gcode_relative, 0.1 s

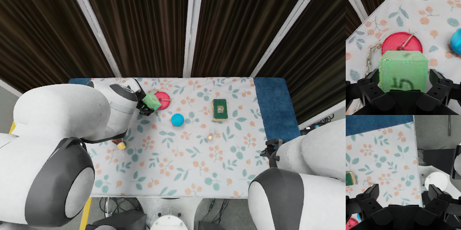R 324 -243 310, -1 1 -100, -100 0 1, 85. L 605 189 59, 34 -42 -84, -77 -64 1, 85. Camera 231 -10 864, 38 8 -92, 15 -99 -3

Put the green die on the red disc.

G4 P0
